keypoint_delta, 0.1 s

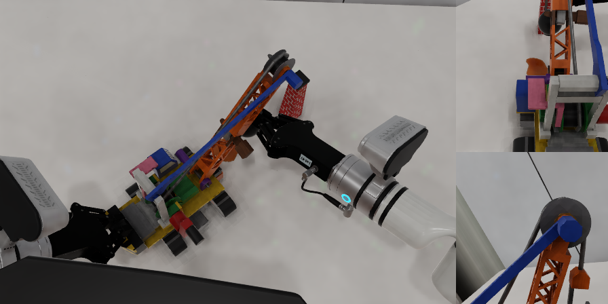R 47 631 310, -72 22 66, 67 46 58, 8. L -150 658 157, 49 79 38, 63 -2 -77, 12. Camera 756, 0 93 38, 100 0 0

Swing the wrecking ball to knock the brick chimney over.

R502500499503503502497499497 L500500500492500510508500491
